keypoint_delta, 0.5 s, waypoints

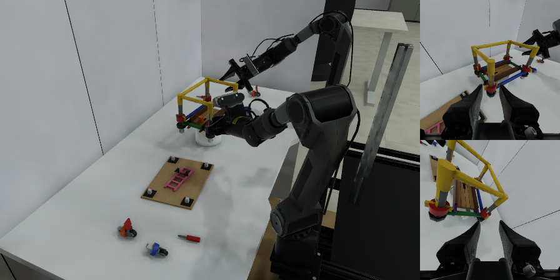R 57 480 1122, -86 36 -37, -52 -61 60, 37. L 23 480 844, -45 34 83, 88 0 48, 34. Camera 643, 0 55 84, 100 0 0

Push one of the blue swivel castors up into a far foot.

R490486494484529577491495551 L500500500504500502496500498
